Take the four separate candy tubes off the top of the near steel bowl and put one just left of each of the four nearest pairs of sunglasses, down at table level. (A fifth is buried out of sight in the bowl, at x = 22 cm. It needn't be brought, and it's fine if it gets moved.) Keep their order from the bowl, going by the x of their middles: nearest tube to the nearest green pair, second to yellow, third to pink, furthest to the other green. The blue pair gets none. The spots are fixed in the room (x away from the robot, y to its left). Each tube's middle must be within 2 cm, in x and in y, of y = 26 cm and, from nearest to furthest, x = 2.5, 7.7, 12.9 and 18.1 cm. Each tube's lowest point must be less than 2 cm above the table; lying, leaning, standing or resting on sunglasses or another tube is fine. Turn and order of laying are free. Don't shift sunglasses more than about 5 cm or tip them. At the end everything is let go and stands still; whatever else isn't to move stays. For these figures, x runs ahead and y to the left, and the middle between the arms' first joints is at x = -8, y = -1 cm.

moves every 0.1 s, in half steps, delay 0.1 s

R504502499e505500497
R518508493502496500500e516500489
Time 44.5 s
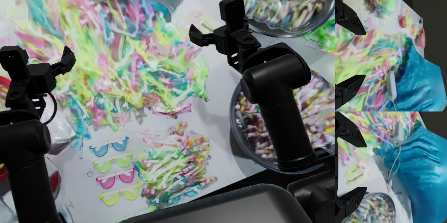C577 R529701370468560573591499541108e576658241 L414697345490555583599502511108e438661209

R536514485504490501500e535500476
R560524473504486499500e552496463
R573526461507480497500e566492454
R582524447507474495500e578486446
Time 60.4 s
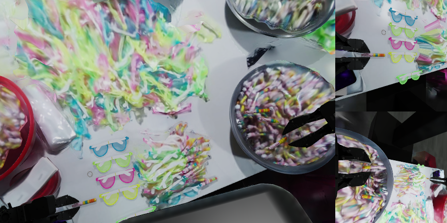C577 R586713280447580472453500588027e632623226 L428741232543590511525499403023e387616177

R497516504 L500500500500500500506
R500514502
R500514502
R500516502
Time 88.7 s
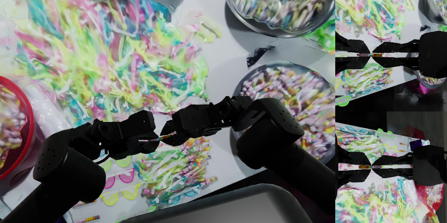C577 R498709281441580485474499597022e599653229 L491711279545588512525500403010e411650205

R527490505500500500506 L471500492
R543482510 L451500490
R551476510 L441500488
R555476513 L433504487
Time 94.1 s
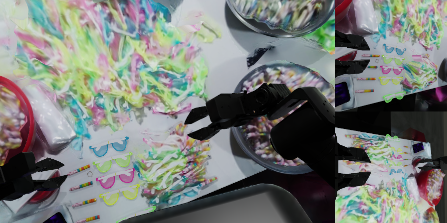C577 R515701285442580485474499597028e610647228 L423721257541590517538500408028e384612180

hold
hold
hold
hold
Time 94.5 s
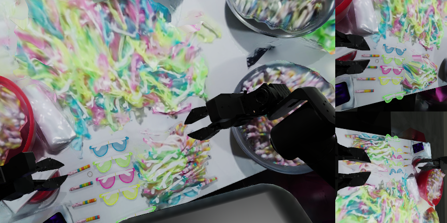C577 R515701285442580485474499597028e610647228 L423721257541590517538500408028e384612180

hold
hold
hold
hold
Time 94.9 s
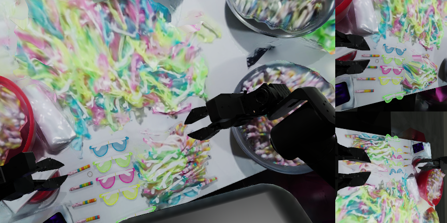C577 R515701285442580485474499597028e610647228 L423721257541590517538500408028e384612180

hold
hold
hold
hold
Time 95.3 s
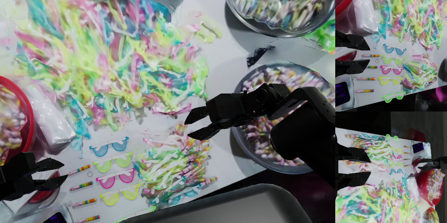C577 R515701285442580485474499597028e610647228 L423721257541590517538500408028e384612180

done
